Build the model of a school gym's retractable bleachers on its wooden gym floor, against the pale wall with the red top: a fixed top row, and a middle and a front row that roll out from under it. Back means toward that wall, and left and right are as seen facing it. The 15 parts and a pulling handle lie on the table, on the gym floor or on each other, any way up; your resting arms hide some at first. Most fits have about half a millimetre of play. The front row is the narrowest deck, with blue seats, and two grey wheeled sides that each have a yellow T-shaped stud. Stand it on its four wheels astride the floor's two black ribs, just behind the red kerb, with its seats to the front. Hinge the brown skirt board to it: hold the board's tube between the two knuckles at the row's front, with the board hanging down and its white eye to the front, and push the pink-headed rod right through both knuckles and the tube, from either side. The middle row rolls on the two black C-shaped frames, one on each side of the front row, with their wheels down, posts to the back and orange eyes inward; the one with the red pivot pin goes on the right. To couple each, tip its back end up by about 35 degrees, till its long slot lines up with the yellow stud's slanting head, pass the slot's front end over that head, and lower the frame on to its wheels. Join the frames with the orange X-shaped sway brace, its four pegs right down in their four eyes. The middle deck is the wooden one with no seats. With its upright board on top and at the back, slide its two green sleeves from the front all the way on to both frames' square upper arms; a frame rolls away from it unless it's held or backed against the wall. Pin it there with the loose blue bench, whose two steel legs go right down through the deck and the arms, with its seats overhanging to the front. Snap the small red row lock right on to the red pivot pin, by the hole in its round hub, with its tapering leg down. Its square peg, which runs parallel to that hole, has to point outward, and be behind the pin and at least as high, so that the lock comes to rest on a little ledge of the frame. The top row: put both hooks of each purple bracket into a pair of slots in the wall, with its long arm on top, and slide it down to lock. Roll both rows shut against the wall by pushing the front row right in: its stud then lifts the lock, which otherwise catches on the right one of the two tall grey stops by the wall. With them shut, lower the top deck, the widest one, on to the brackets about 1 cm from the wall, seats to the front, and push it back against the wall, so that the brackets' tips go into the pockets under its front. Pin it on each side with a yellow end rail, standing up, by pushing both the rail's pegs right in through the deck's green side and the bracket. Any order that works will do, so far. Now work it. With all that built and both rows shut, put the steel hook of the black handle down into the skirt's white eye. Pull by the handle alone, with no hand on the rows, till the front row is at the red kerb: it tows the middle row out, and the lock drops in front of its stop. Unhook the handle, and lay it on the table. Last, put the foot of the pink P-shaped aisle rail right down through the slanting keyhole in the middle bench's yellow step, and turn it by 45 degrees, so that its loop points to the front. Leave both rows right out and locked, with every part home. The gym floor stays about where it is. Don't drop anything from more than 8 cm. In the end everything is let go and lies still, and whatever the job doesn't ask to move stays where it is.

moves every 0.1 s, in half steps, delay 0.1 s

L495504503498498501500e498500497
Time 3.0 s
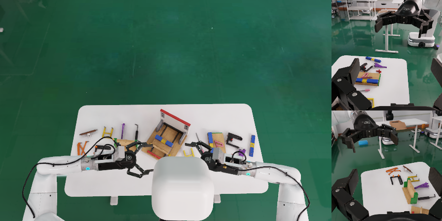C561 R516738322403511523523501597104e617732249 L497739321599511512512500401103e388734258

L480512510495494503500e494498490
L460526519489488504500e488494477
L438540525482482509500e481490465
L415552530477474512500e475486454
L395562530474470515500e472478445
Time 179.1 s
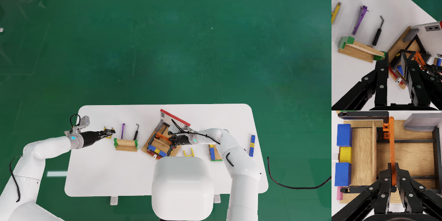C561 R510824372451583528550500587006e578718297 L435787370544576548577441523020e381704267

R501512497
R502506499
R503504498
R502504496
R502504496
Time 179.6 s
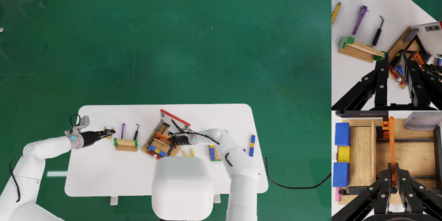C561 R509825372451583528550500587006e577718297 L435787370544576548577441523020e381704267

R503504498
R503502498
R503502498
R502504496
R502502499
R502502499
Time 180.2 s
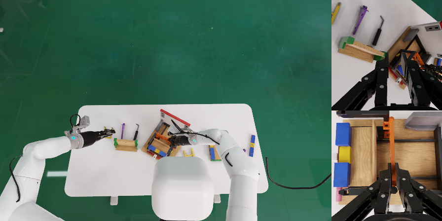C561 R509825372451583528550500587006e575719297 L435787370544576548577441523020e381704267

hold
hold
R503502498
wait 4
R503502498499496498495
R503500498499490498495
R501500495499488498495
R496500493497490499495
R496500493497494499495
R497500495
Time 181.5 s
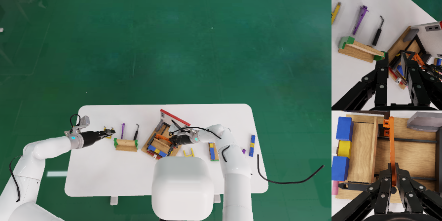C561 R510825372450583524543500590006e570718299 L435787370544576548577441523020e381704267

R497504495
R497506495
R497506495
R500506496
R501506495
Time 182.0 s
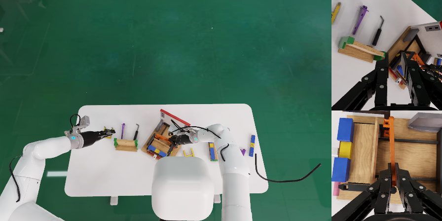C561 R510825372450583524543500591006e568718299 L435787370544576548577441523020e381704267

R499506494
R500506493
R501506495
R501506495
R500506493
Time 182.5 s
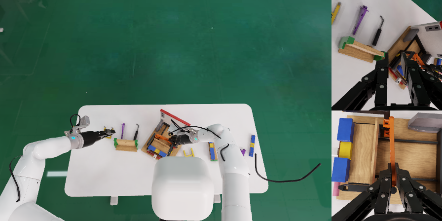C561 R510825372450583524543500590006e568718299 L435787370544576548577441523020e381704267

R500506493
R501506495
R501506495
R500506493
R500506493
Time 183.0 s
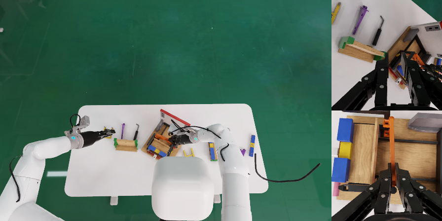C561 R510825372450583524543500590006e568718299 L435787370544576548577441523020e381704267

R501506495
R501506495
R500506493
R500506493
R501506495
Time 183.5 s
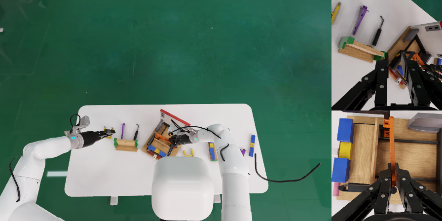C561 R510825372450583524543500590006e568718299 L435787370544576548577441523020e381704267

R501506495
R500506493
R500506493
R501506495
R501506495
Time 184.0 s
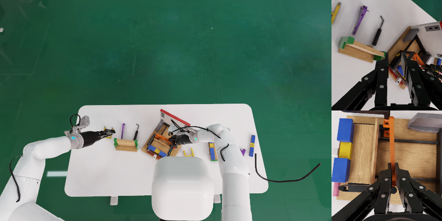C561 R510825372450583524543500590006e568718299 L435787370544576548577441523020e381704267

R500506493
R500506493
R501506495
R501506495
R500506493
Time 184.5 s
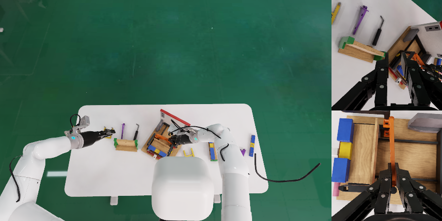C561 R510825372450583524543500590006e568718299 L435787370544576548577441523020e381704267

R500506493
R501506495
R501506495
R500506493
R500506493
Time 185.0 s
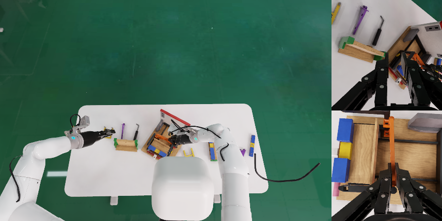C561 R510825372450583524543500590006e568718299 L435787370544576548577441523020e381704267

R501506495
R501506495
R500506493
R500506493
R501506495
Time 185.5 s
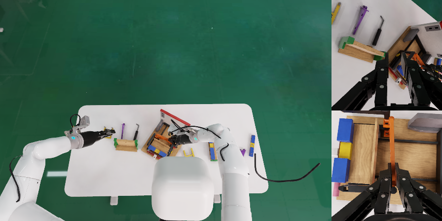C561 R510825372450583524543500590006e568718299 L435787370544576548577441523020e381704267

R501506495
R500506493
R500506493
R503506493
R501506495
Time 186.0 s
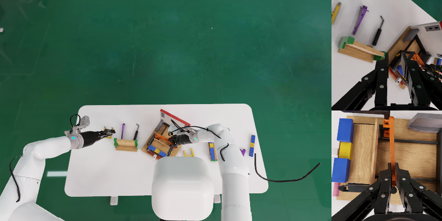C561 R510825372450583524543500590006e568718299 L435787370544576548577441523020e381704267

R500506493
R500506493
R503506493
R501506495
R500506493
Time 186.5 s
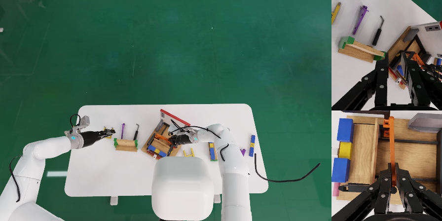C561 R510825372450583524543500590006e568718299 L435787370544576548577441523020e381704267

R500506493
R503506493
R503506493
R500506493
R500506493
R503506493
R503506493
R500506493
R500506493
R505502497499502498495
R507498500498504497495
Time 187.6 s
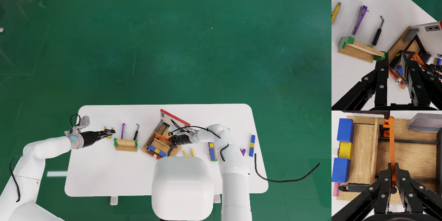C561 R509825372450583524544500590006e569718299 L435787370544576548577441523020e381704267

R505500497499504498495
R501500495499508498495
R504500495502510499495
R507498496502506499495
R507498496500508500495
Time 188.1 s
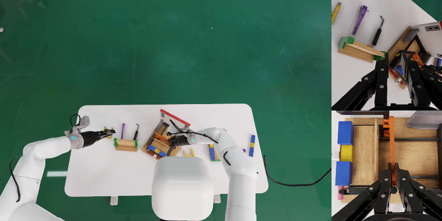C561 R509825371452584527549501587006e576717298 L435787370544576548577441523020e381704267

R502498496500510500495
R502498496502508499495
R502498496502508499495
R504492500
R507486500
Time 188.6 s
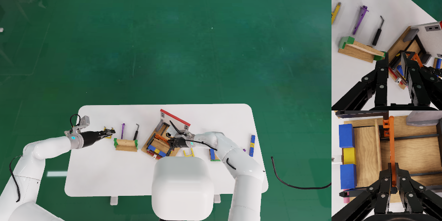C561 R508825369455584530556501583006e581715296 L435787370544576548577441523020e381704267

R504484502
R504482502
R504482502
R505484504
R505488504
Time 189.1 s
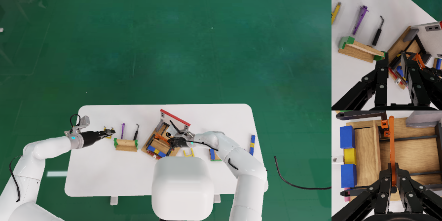C561 R508822369455584530556501583006e582713296 L435787370544576548577441523020e381704267

R505492504
R505494504
R502496503
R502496503
R502496503
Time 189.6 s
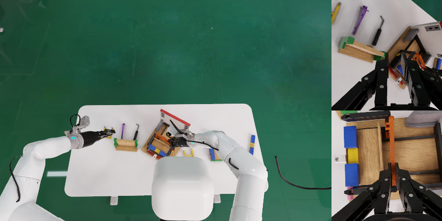C561 R509821369455584530556501583006e583713296 L435787370544576548577441523020e381704267

R502496503
R502498503
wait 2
R500498500
R497496499501500497495
R497496499501496497495
R496498498501490497495
R496500498498492501495
